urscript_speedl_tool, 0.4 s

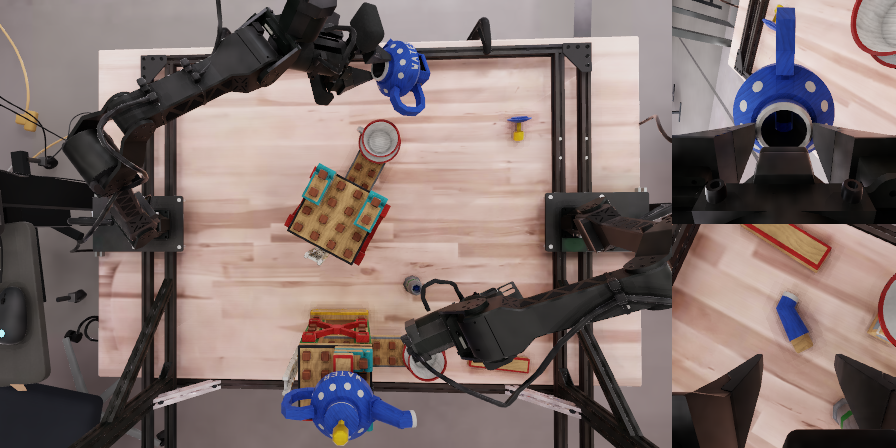R 220 733 -177, 25 94 -25, -87 10 -47, 50. L 38 670 280, 81 58 8, -53 79 -31, 46. Camera 850, -5 100 0, 100 5 0

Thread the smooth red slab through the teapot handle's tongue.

speedl(in_tool([0.181, 0.075, 0.154, 0.42, -0.15, -1.76]), a=5) # right
rq_move(95) # right
speedl(in_tool([0.000, 0.000, 0.000, 0.00, 0.00, 0.00]), a=5) # left
rq_move(156) # left
